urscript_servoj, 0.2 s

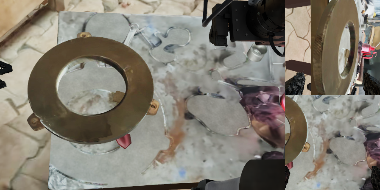R joints -13 77 98 -85 -6 -13, 271 -270 308, 44 1 -90, 2 -100 0, 94. L joints 22 114 62 -40 66 11, 350 205 67, 32 -86 -40, 2 -41 91, 68. Camera -119 2 719, 53 -16 -83, -9 -99 14
servoj([-0.2269, 1.3392, 1.7100, -1.4871, -0.1086, -0.2243]) # right
rq_move(0) # right
servoj([0.3898, 1.9899, 1.0746, -0.7049, 1.1551, 0.1866]) # left
rq_move(70) # left

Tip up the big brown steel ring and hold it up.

servoj([0.3564, 2.0304, 1.0289, -0.5456, 1.2610, 0.1324]) # left
